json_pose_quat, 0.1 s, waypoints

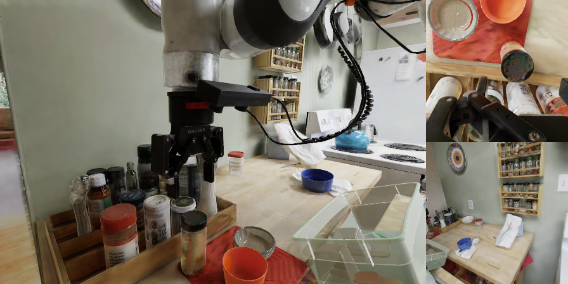R 330 575 160, 0 1 -100, -16 99 1, 83. Camera 51 773 310, 74 -65 -19, -66 -75 1
{"arm": {"position": [0.330, 0.575, 0.160], "rotation": [0.002, 0.083, -0.997, -0.003], "gripper": 0.083}}

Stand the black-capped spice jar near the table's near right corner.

{"arm": {"position": [0.328, 0.576, 0.146], "rotation": [0.004, 0.088, -0.996, -0.001], "gripper": 0.084}}
